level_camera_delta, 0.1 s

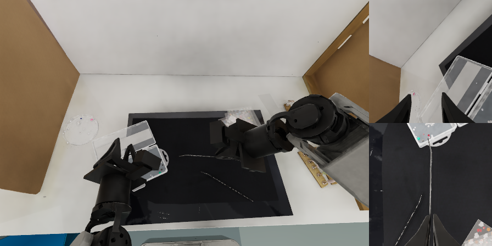R 113 402 128, -50 87 1, 3 0 100, 5. L -122 402 146, -9 32 94, 66 73 -19, 33. Camera 508, 6 88 47, 100 -6 0

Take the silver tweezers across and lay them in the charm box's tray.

R465494509501491501495 L524502480509512521503
